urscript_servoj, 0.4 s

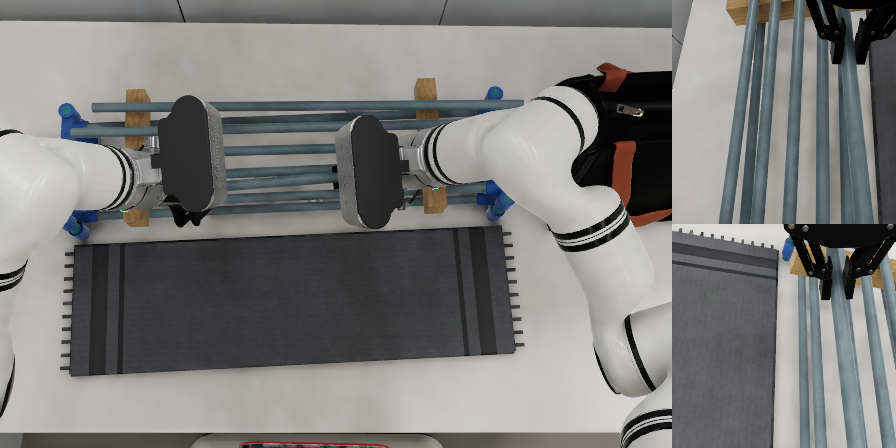R joints 51 107 -91 -79 -126 -90 119, 409 -30 178, 18 46 -87, 97 9 24, 12. L joints -43 -106 82 96 136 106 -126, 393 127 186, 25 -30 -92, -97 -9 -23, 12. Camera 145 -4 981, 25 -2 -97, 0 -100 2
servoj([0.8943, 1.8639, -1.5803, -1.3797, -2.1948, -1.5663, 2.0741]) # right
rq_move(205) # right
servoj([-0.7462, -1.8553, 1.4321, 1.6690, 2.3725, 1.8505, -2.2043]) # left
rq_move(205) # left

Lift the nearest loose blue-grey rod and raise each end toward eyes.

servoj([0.9341, 1.7249, -1.3760, -1.0336, -1.8635, -1.6119, 1.6486]) # right
rq_move(255) # right
servoj([-1.2784, -1.7975, 1.5090, 1.5530, 2.3856, 2.2095, -2.6538]) # left
rq_move(255) # left
